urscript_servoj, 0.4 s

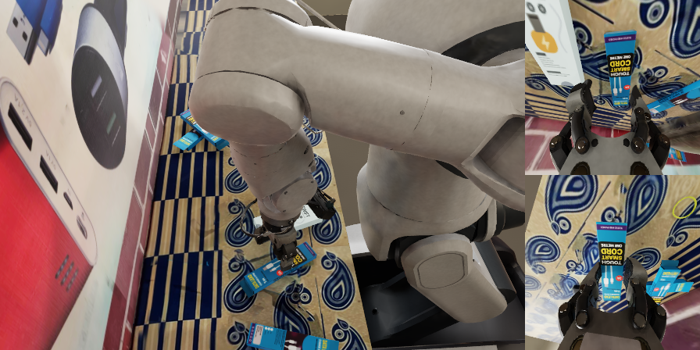R joints -154 12 125 -112 -112 -53 -18, 239 -337 65, -15 18 -97, 73 69 1, 40. L joints 155 96 -119 -113 48 -15 -21, 232 85 40, 0 0 -100, -42 91 0, 62. Camera 288 519 797, -4 -65 -76, -100 5 0
servoj([-2.6962, 0.2068, 2.1734, -1.9631, -1.9529, -0.9272, -0.3174]) # right
rq_move(170) # right
servoj([2.7111, 1.6736, -2.0700, -1.9690, 0.8454, -0.2582, -0.3608]) # left
rq_move(124) # left

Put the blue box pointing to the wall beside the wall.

servoj([-2.6956, 0.4959, 2.1317, -1.9353, -1.7900, -0.8393, -0.2521]) # right
rq_move(186) # right
rq_move(125) # left
